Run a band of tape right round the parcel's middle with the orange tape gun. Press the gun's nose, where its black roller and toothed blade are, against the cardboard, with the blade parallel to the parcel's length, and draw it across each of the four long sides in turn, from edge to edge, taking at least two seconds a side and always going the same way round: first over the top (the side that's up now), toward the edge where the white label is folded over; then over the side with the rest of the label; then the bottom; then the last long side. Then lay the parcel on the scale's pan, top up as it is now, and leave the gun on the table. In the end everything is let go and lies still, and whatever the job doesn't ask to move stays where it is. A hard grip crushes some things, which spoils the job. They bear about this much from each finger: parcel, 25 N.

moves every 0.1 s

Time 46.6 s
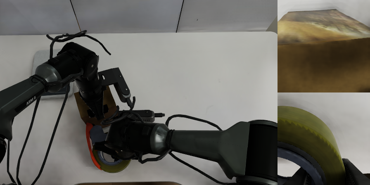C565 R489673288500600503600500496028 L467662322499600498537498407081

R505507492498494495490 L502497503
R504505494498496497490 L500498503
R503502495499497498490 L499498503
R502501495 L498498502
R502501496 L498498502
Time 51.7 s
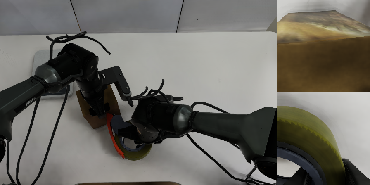C565 R505674298504600500600496501028 L467663324501600502538501407081

R511503506 L499500497
R511503506 L499500497
R511503506 L499500498
R511503506 L499500498
R510503505 L500500498
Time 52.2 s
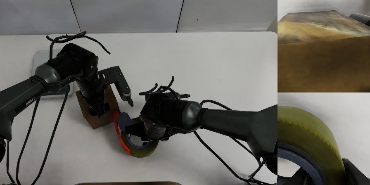C565 R510674300503600500600497500028 L467663324501600502538501408081

R510503505 L500500498
R510503505 L500500498
R511504505
R510504506 L500500498
R511504504
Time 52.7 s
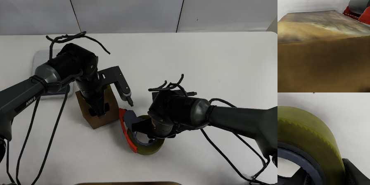C565 R514673302503600500600497500028 L467663324501600501538500408081

R512503502
R512504492 L501496501
R513505482499496499490 L503492504
R507505473499490499490 L503492505502519499500
R501505467499484499490 L503493507503538499500
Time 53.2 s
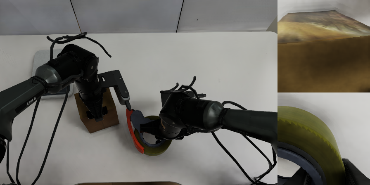C565 R519673299502600502600498500028 L466663321498600497528497404081

R490505469499479499490 L504493508504553498500
R483504474499477498490 L505494509504559498500
R476504486500477498490 L505494510504560498500
R472504494500478498490 L505494511505555498500
R479505497499482497490 L506494512505541497500
